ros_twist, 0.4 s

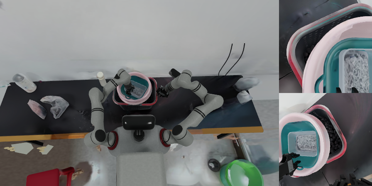R 313 -158 407, 17 29 -94, -48 -81 -34, 13. L 426 50 244, 11 -11 -99, 85 -51 15, 24. Camera -191 9 1435, 45 -2 -89, -4 -100 0

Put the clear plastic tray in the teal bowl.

right_twist: {linear: {x: 0.000, y: 0.000, z: 0.000}, angular: {x: 0.00, y: 0.00, z: 0.00}}
right_gripper: {position: 0.012}
left_twist: {linear: {x: -0.111, y: 0.048, z: 0.129}, angular: {x: 0.00, y: 0.00, z: 0.00}}
left_gripper: {position: 0.025}
